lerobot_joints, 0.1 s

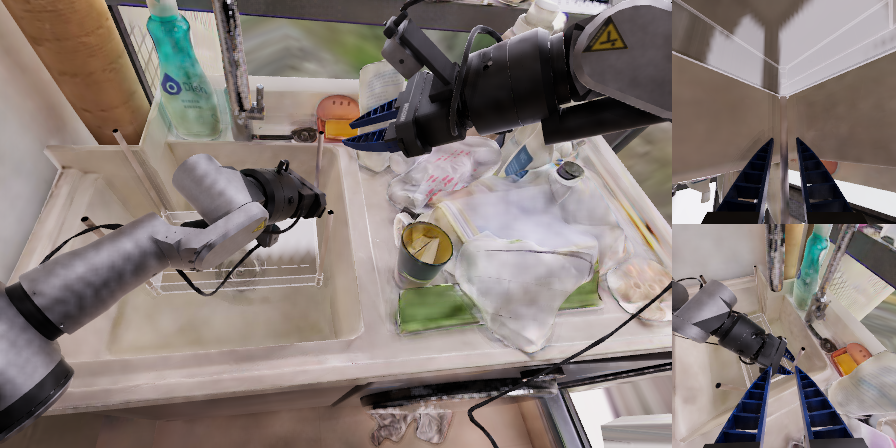R joints -65 -76 54 -104 71 -41 53, 469 -93 191, 35 69 -63, 92 -38 8, 30. L joints -48 22 -47 -71 -144 -33 83, 540 -54 -23, 58 -51 -63, 66 75 0, 29. Camera 115 7 507, 53 -15 -83, -10 -99 12
{"right_j1.pos": -64.5, "right_j2.pos": -75.8, "right_j3.pos": 54.0, "right_j4.pos": -103.6, "right_j5.pos": 70.7, "right_j6.pos": -41.2, "right_j7.pos": 53.2, "right_grip.pos": 29, "left_j1.pos": -47.5, "left_j2.pos": 21.6, "left_j3.pos": -47.4, "left_j4.pos": -70.6, "left_j5.pos": -144.3, "left_j6.pos": -33.0, "left_j7.pos": 82.8, "left_grip.pos": 28}

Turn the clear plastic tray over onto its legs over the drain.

{"right_j1.pos": -64.5, "right_j2.pos": -75.8, "right_j3.pos": 54.0, "right_j4.pos": -103.6, "right_j5.pos": 70.7, "right_j6.pos": -41.2, "right_j7.pos": 53.2, "right_grip.pos": 29, "left_j1.pos": -42.9, "left_j2.pos": 28.1, "left_j3.pos": -45.6, "left_j4.pos": -86.6, "left_j5.pos": -147.6, "left_j6.pos": -40.5, "left_j7.pos": 78.4, "left_grip.pos": 30}
